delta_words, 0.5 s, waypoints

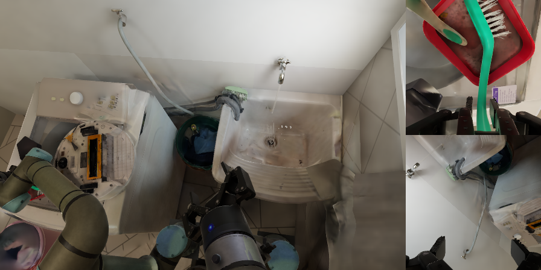R -59 497 91, -26 64 72, -76 32 -56, 88. L -967 943 189, -41 90 17, -28 5 -96, 26. Camera 1413, -13 92 36, 99 14 0

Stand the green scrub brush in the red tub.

R right 0 tipaway 0 open 1 L right 7 up 33 near 2 tipaway 0 open 43
